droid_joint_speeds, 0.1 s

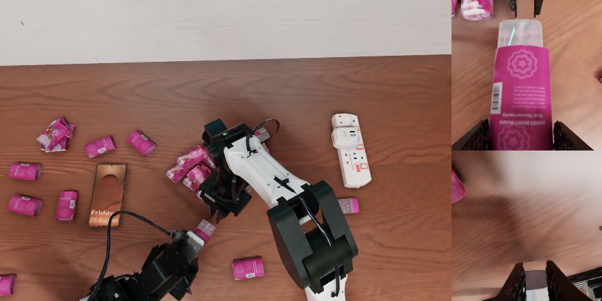R joints 28 121 89 -69 -24 63, 279 -32 70, -36 27 -89, -62 -78 1, 17. L joints -57 69 23 -6 -11 -13, 192 36 71, 50 -38 -78, -62 -78 -1, 42. Camera 53 -43 920, 42 -2 -91, -3 -100 0

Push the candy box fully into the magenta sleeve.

[0.18, -0.13, -0.17, 0.12, -0.02, 0.17, 0.82, 0.00, 0.00, 0.00, 0.00, 0.00, 0.00, 0.62]
